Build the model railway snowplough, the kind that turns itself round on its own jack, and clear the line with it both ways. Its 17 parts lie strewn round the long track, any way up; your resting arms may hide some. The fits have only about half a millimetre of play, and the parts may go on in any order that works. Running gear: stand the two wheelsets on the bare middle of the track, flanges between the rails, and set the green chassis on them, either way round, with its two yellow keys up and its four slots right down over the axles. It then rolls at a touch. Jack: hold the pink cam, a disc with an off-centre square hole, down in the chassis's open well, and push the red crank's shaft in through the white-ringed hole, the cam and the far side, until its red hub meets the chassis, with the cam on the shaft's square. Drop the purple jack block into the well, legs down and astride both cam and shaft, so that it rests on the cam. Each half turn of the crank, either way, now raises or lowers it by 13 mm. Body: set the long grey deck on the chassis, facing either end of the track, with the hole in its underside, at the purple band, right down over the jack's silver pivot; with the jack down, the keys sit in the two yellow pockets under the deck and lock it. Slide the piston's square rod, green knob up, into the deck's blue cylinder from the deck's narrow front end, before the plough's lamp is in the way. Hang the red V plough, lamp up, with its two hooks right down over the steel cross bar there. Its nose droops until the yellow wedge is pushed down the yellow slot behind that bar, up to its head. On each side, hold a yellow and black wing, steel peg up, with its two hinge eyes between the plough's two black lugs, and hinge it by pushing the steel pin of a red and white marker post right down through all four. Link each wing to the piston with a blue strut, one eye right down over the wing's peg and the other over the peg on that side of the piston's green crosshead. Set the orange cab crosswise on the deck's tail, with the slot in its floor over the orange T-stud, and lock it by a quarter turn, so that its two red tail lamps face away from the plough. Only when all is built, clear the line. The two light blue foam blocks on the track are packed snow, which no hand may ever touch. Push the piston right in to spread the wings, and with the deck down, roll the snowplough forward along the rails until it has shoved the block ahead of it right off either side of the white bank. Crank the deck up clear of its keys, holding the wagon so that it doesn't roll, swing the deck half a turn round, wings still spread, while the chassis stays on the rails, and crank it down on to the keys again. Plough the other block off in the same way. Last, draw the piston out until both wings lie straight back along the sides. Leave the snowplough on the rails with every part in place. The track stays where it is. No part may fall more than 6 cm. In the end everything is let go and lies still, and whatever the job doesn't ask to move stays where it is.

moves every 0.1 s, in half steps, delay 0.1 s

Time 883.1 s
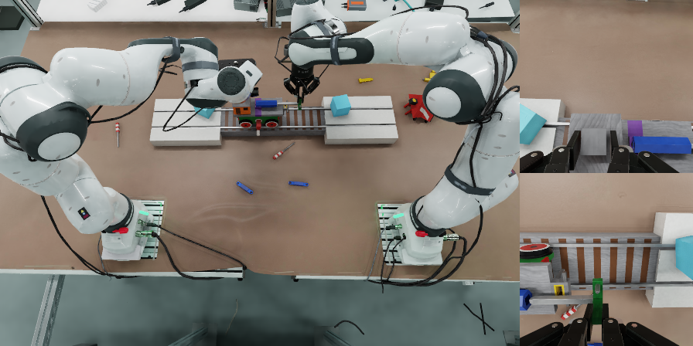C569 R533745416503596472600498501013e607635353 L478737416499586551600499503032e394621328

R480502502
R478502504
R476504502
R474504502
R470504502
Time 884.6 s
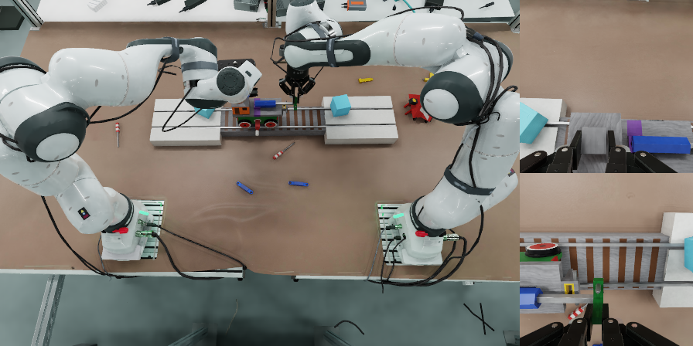C569 R528745415502597474600498501013e606635353 L478736416499586551600499503029e393621327

R458506506
R460506506
R462504506
R462504506
R464504506
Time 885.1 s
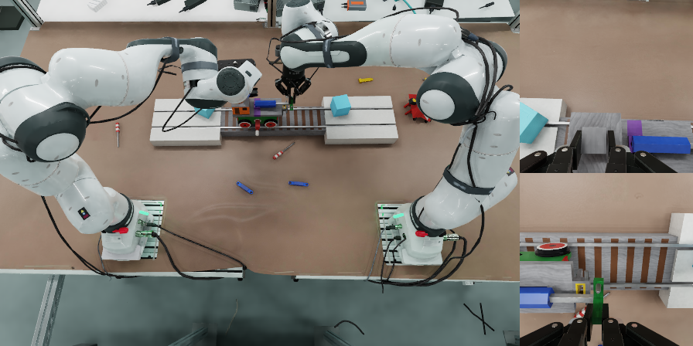C569 R525745415502597475600499502013e604636353 L478736416499586551600499503029e393621327

R462504506
R460504506
R456504506
R454504506
R450504506
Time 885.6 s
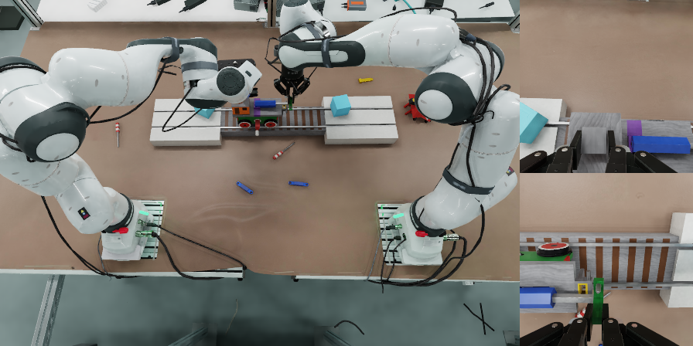C569 R524745415502597474600498501013e604637354 L478736416499586551600499503029e393621327

R446506505
R442506505
R500500500500500500490 L500500500
hold
hold
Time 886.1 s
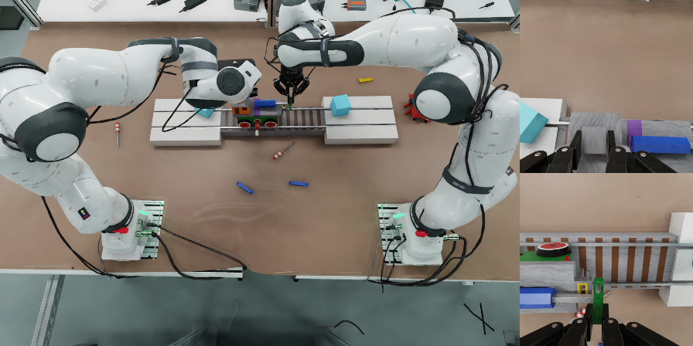C569 R524745415503596474600497501013e603638354 L478736416499586551600499503029e393621327

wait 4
R494502500496498504490
R490504502494498508490
R486504502494496508490
R482504502494496508490
R476504502494498508490 L496500500
R472504502494498508490 L496500500
R468504502494498508490 L496500500
R464504502494498508490 L496500500
R460504502494498508490 L496500500
R456504502494498508490 L496500500
R452504502494498508490 L496500500
R450504502494498508490 L496500500
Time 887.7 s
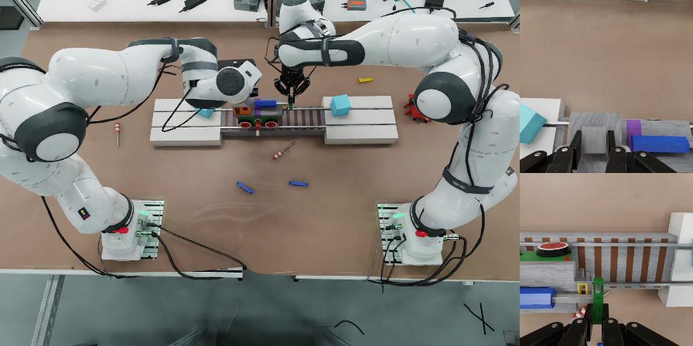C569 R524745415503596473600497502013e603638355 L478736416500586551600499503029e393621327

R446504501494498508490
R446504501494498508490
R446504501494498508490
R448502502494500506490
R452502502494500506490
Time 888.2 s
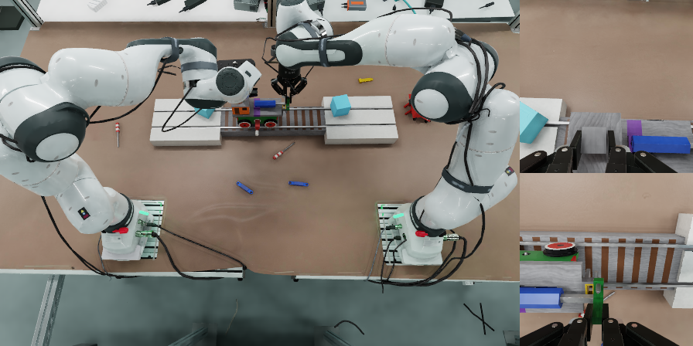C569 R521745415502596473600499503013e602639356 L478737416499586551600499503029e393620327

R456502502494500504490
R458502500494502504490
R458500500494502504490
R460500500494502504490
R460500500494502502490
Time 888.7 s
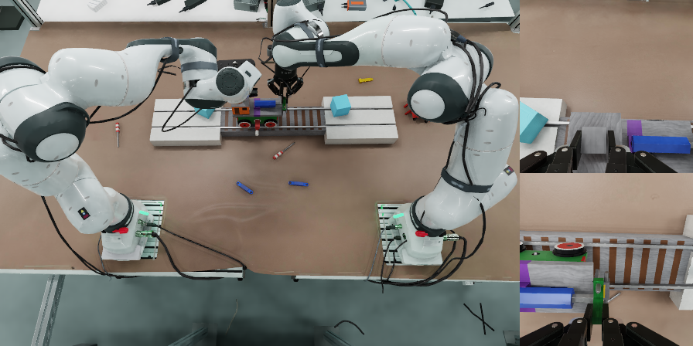C569 R518745415501596474600500503013e601640356 L478737416499586551600499503029e393620327

R460500500494502502490
R458500502494502502490
R460500502494502502490
R462500502492502502490
R464500502492502502490
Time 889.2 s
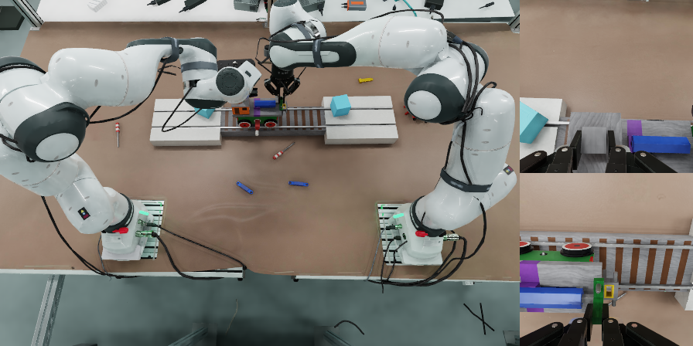C569 R515745415501596474600500503013e600642357 L478736416499586551600499503029e393620327

R464500502494500502490
R466500502494502502490
R470500502494502502490
R474500502494502500490
R476500502494502500490
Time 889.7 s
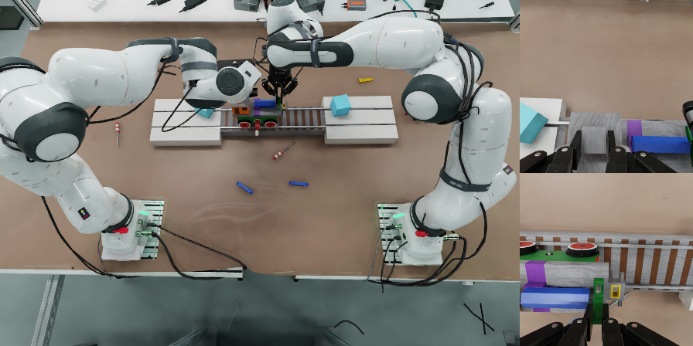C569 R513745415500596473600501503013e599643357 L478736416499586551600499503029e393620327

R478500502494502500490
R478500502494502502490
R480500502
R482500502
R488500502
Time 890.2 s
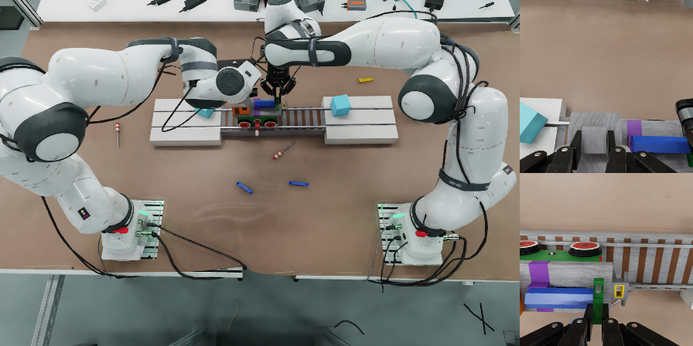C569 R511745415501596472600500503013e598644358 L478736416499586551600499503029e393620327

R488500500
R488500500
R488500500
R488500500
R488500500500500504514 L500500500500500500512
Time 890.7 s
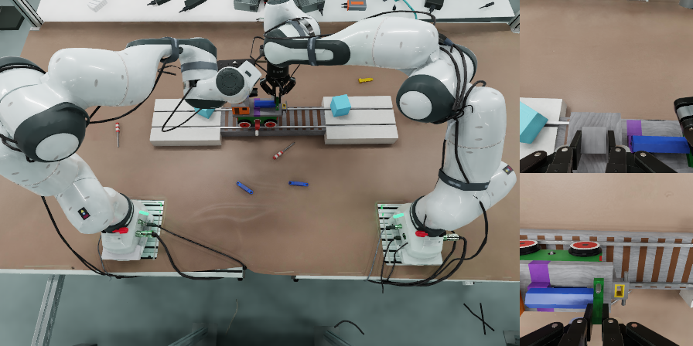C569 R511745415501596471600500503013e597645359 L478736416499586551600499503029e393620327

R488500500500500504512 L500500500500500500512
R488500500500500504512 L500500500500500500512
R494500504
R502500506
R506500504 L498504502
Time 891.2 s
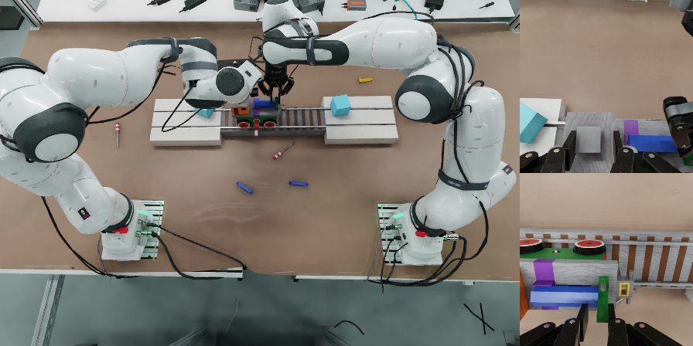C569 R509745415500595470600501503025e597646359 L478736416500586551600499503041e393620327

R506500504 L498504502
R506500504 L498504502
R506500504 L498504502
R506500504 L498504502
R506500502 L498504502
R506500500 L498504502
R506500500 L498504502
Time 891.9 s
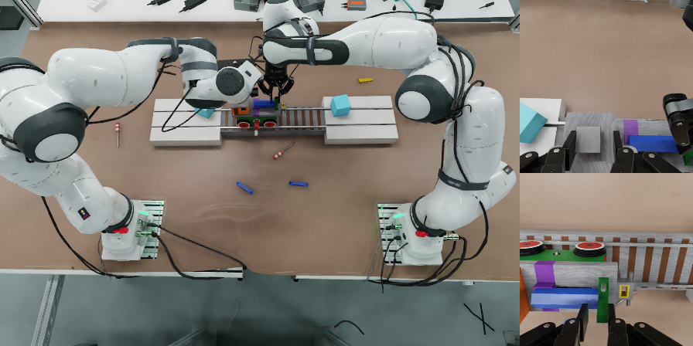C569 R509745415499596471600502502025e597646359 L478736416500586551600499503041e393620327

R506500498 L498504502
R506500498 L498504502
R506500498
R506500498
R506500498
R506500500
R506498500
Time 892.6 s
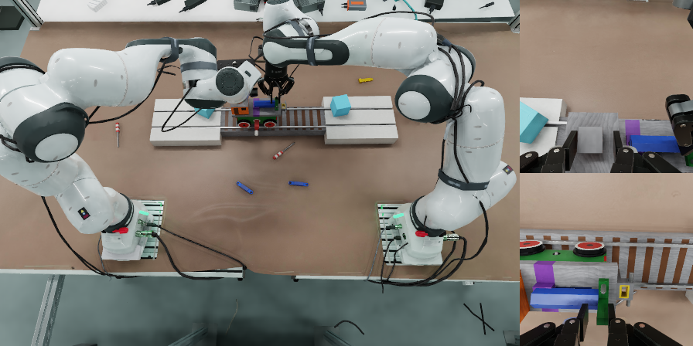C569 R509745415499596470600502503025e597646359 L477736416499586551600499503041e393620327

R504496500
R504496500
R504496500
R504496500
hold
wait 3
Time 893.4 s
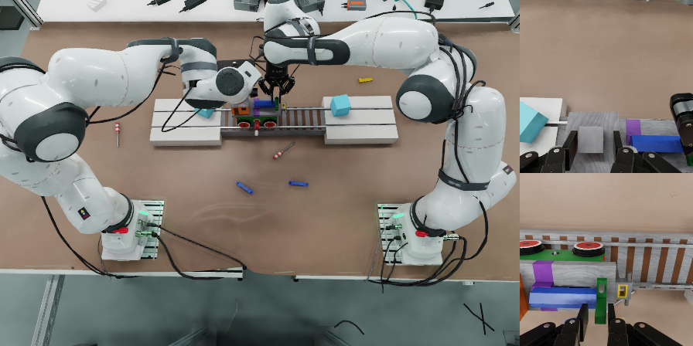C569 R510745415499596471600502503025e597645359 L477737416499586551600499503041e393620327

hold
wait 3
R500484506500500500526 L502484492
R500466510500500500526 L502470484
R500450516500500498524 L500456474
R500438518500500498512 L498446464
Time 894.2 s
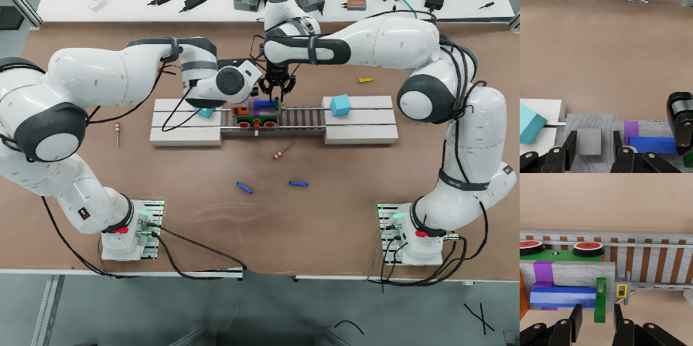C569 R510743416499596471600502503044e597645359 L478735416500586551600499503041e393620327

R498430520 L490436454498504504500
R498430522 L484432448496508504500
R528444524500490494500 L460436450490522508500
R556460527500480490500 L438446451486536510500
R598488525500466486500 L410466459480552512500
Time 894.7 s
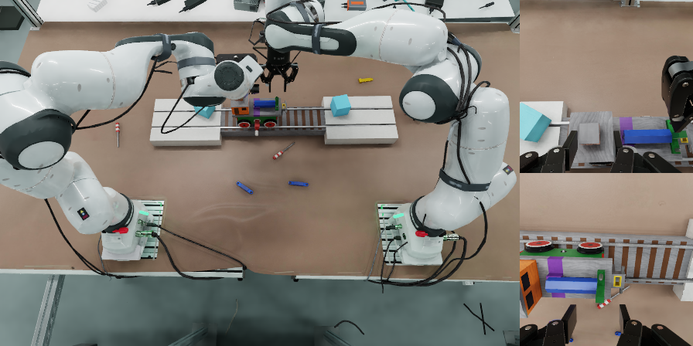C569 R512732419500596472600501505050e599643358 L479726413501587550600501497041e388619323

R626508523500458482500 L390480467480560512500
R642522517500452480500 L386492475480568510500
R652528509498450478500 L390500475480570508500
R656526503498450476500 L400506471482570504500
R656522499496450476500 L410506469482570502500
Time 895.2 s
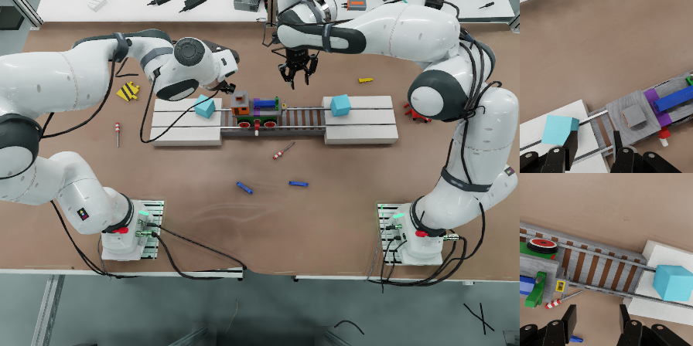C569 R534734425517595475594491532050e603640357 L460724414508592538591509459041e374617316

R656520499494450476500 L422506467486568498500
R654520501492450476500 L430504467486564496500
R652520503490450476500 L440502467488558492500
R650522505488450476500 L446502465490554492500
R648524507486452476500 L454500466490548492500
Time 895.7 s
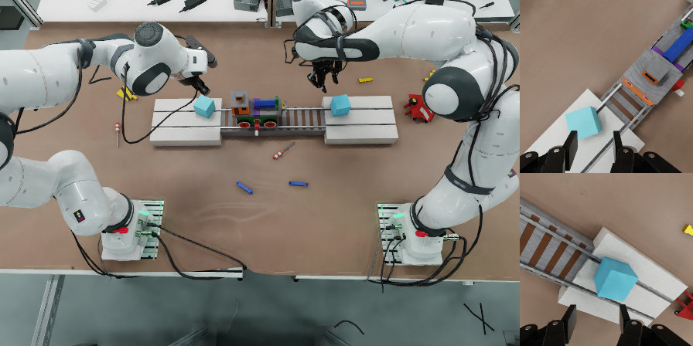C569 R563740426539590479577481561050e609635354 L444725415518595526567507426041e362617315

R648524509486452476500 L460500462490544490500
R646524513484452476500 L470498462490538490500
R644524513482454476500 L476496462490534490500
R642522513480454476500 L490496462492524490500
R642522515480456476500 L502494462492516490500
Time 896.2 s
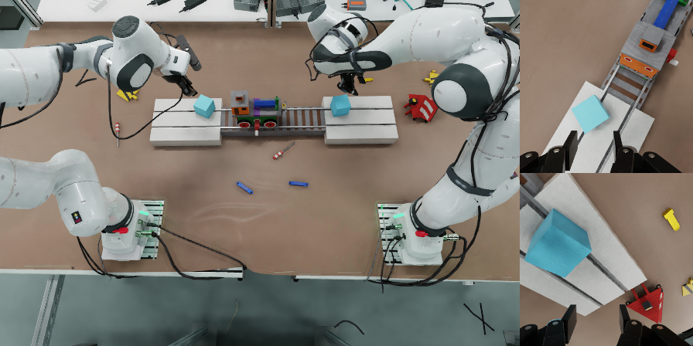C569 R592745428558580483552480583050e613633353 L435727416523595519548506413041e355619315

R640522515478456476500 L510494460494510492500
R640522515476458476500 L512494460492508492500
R640522517474460476500 L512494462494506492500
R640522517472460474500 L510494464494506492500
R628534519474464476500 L508494470494504492500
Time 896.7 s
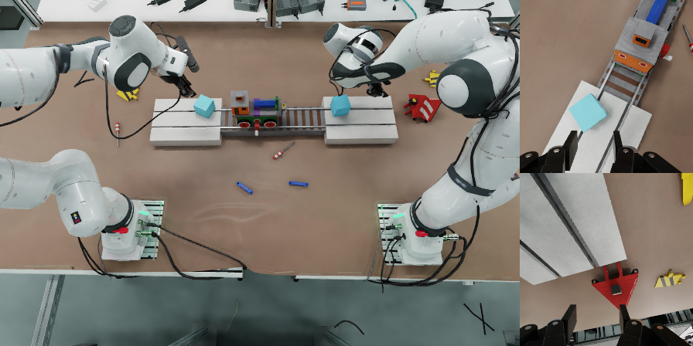C569 R620750430574566489525489596050e617632355 L435727414525595517544504410041e353619315

R616548519474468478500 L504494478496502494500
R588568517482478484500 L500496488
R566584517488484488500
R550576516494490494500
R544564516498494496500 L500502506
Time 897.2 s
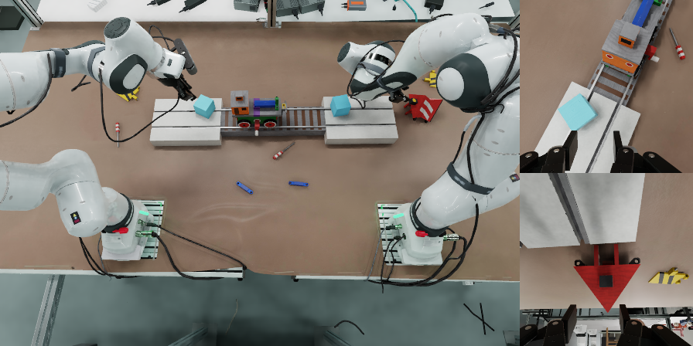C569 R641759430582556492509501600050e619634358 L436725410529595514543501410041e349620314

R528538518 L500502506
R514518520 L500502506
R502506520506498498500 L500502506
R496502520506498498500 L500502506
R496502520506498498500 L500502506
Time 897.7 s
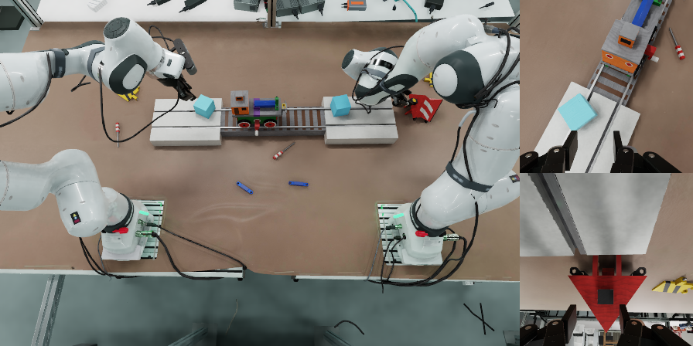C569 R646765430583555492508503600050e619637362 L436725410529595514543501410041e348620314

R496502518506498498500 L500502506
R496502516 L500502506
R496504514 L500502506
R496504510 L500502506
R496504508 L500502506
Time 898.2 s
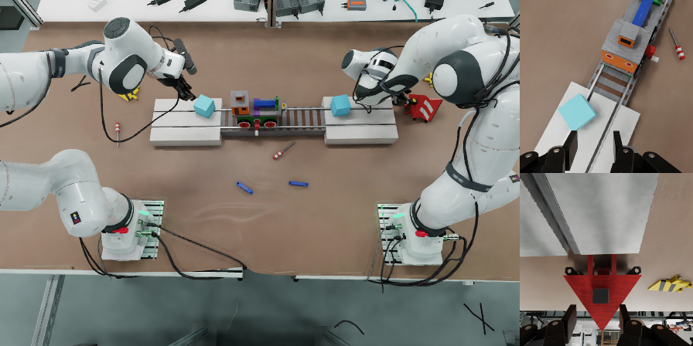C569 R646765432583555494507501600050e619637362 L436725410529595514543501410041e348620314

R496504504 L500502506
R496504502 L502502506
L502502504
hold
hold
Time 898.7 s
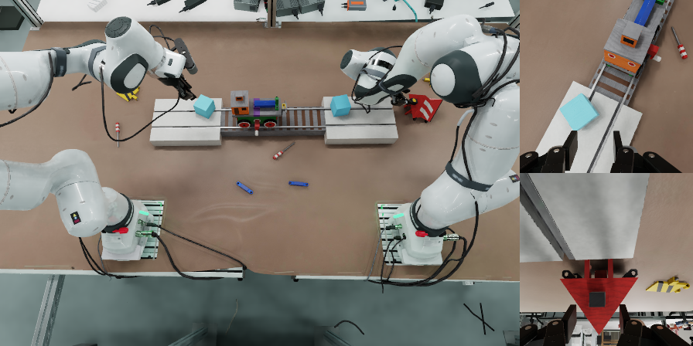C569 R645766433583555494507500600050e619638363 L436726411528595514543501410041e350620314

R502496498
R502494498
R502496498
R502496498
R502496498
R502496498
R500496498
hold
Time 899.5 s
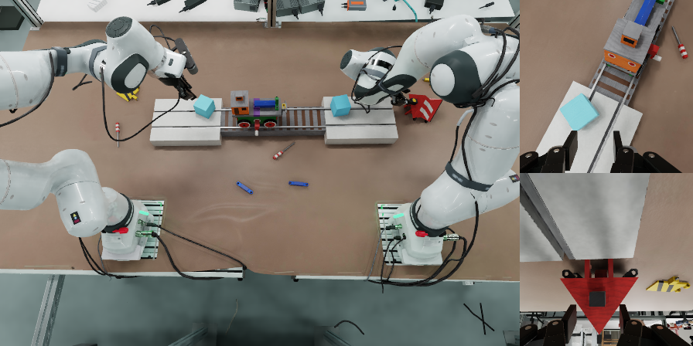C569 R646766433584555494507500600050e619638363 L436726411527595514543501410041e350620314

hold
R502502498
R506506496500496500500
R510510496
R512516494498494500500
R514520492498492502500
R516524490500492502500
R518526492500494504500
R520528492
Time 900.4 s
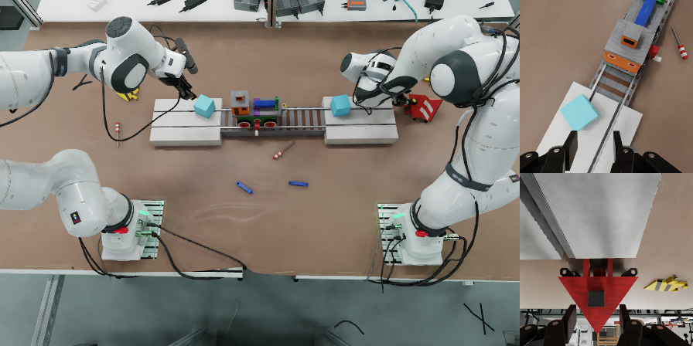C569 R647766433585553496504501600050e619638363 L436726411528595515543501410041e350620314

R520526494
R522526494
R522526496
R520526496
R522526496
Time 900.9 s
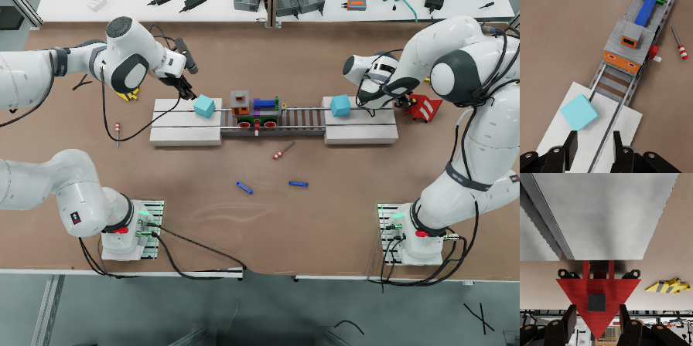C569 R649768432585553497503501600050e619638363 L436726411528595515543501410041e350620314

R522528494
R520528494
R516524494
R510522494
R508518496
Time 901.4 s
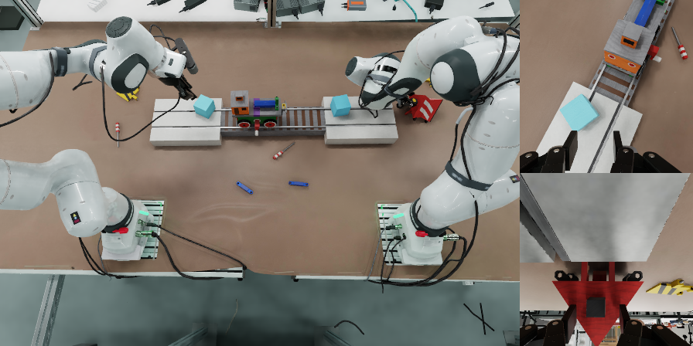C569 R652770432585553497503501600050e620639364 L436726411528595515543501410041e350620314

R506518496
R506516496
R506514494
R506510496
R502504498
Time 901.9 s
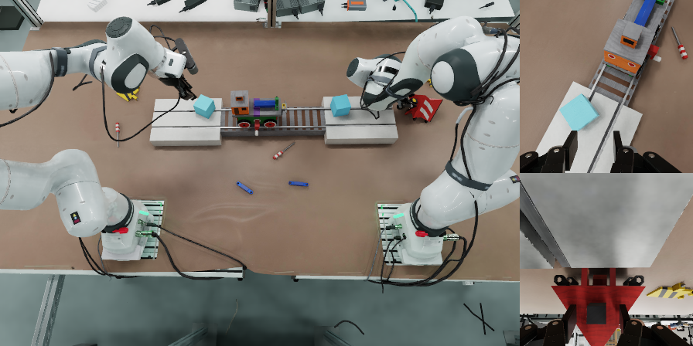C569 R653772432584555497503501600050e620639364 L436726411528595514543501410041e350620314

hold
hold
hold
hold
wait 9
R498498500500500500460
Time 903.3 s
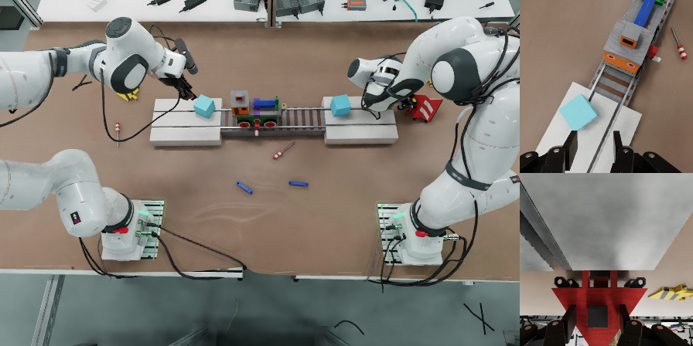C569 R653772432583555497503501600050e621639364 L436726411528595515543501410041e350620314

R500498500500500500460
R500498500500500500460
R500498500500500500468
R500498500500500500479
R500498500500500500479
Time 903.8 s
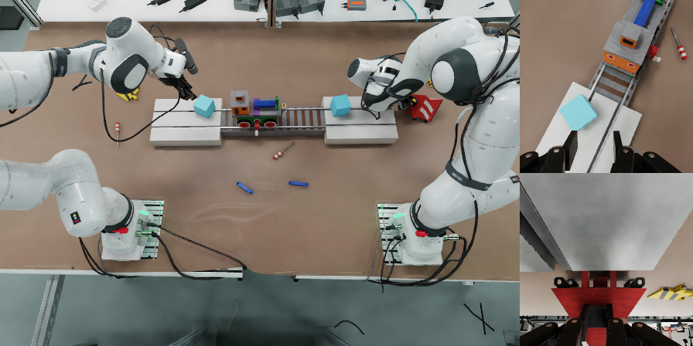C569 R653772432583555498502501600021e621639364 L436726411528595515543501410041e350620314

R500498500500500500479
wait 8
R500462500
R498428500
R474388494498500508490
R452360484496500514490
R424354469494500524490
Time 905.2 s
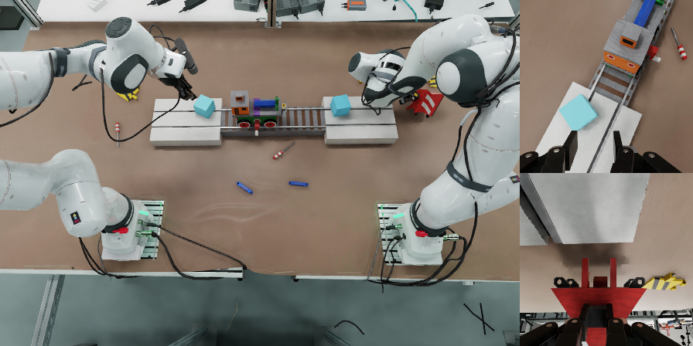C569 R651764435583556499502498600021e622635359 L436726411528595515543501410041e350620314

R410356459494500528490
R402364455494500532490
R402374455494500532490
R396390457492500536490
R390402461492500538490
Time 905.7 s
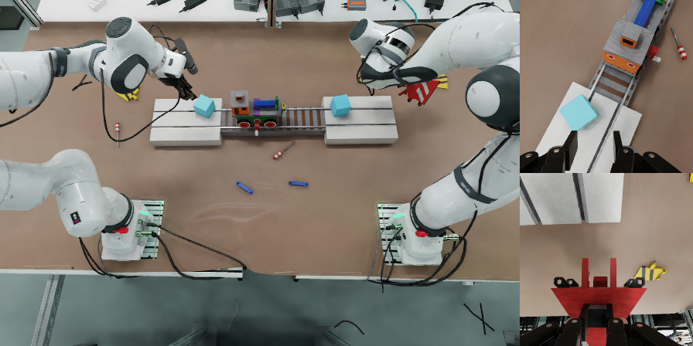C569 R634737432572570500502498600021e625623340 L436726411528595515543501410041e350620314

R376432465492500540490
R362454469492500544490
R352478473492498546490
R346494477492498548490
R344502481494498550490
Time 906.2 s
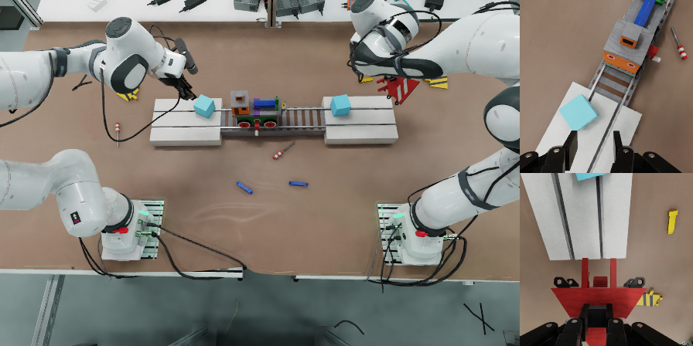C569 R610725426552586500502499600021e627619328 L436726411528595515543501410041e350620314

R342506483496498550490
R342504485496498550490
R342500485498496550490
R342498485498496552490
R342496485498496552490
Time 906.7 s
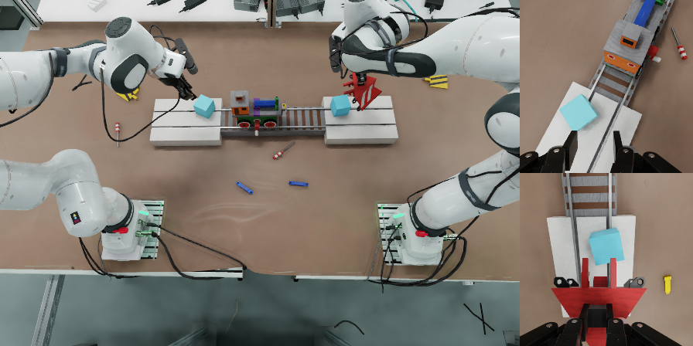C569 R581726422525597499501500600021e625619327 L436726411528595515543501410041e350620314

R342496483498498552490
R344496483498498550490
R342500483498498550490
R342506483498496550490
R360538487498498546490
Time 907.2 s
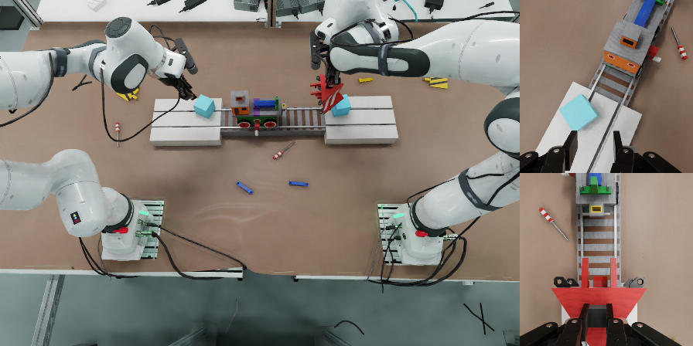C569 R553724418494600500500500600021e624619326 L436726411528595515543501410041e350620314

R380568493498498540490
R416596501498500526490
R442612505498500516490
R460602508496500510490
R468586510496500510490
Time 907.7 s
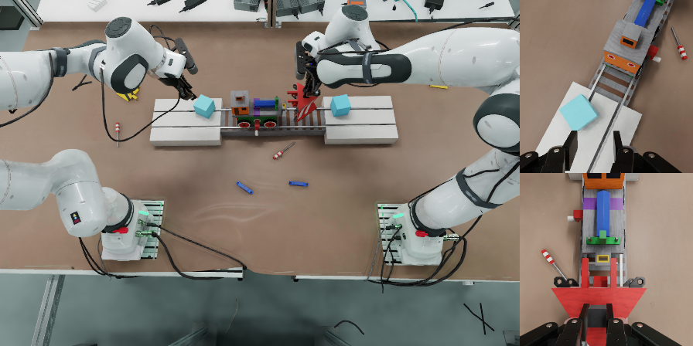C569 R536736415478597501499499600021e620621331 L436726411528595515543501410041e350620314

R474554510496500508490
R480528510498502508490
R482510508498502508490
R482502508498502508490
R484500506498502508490
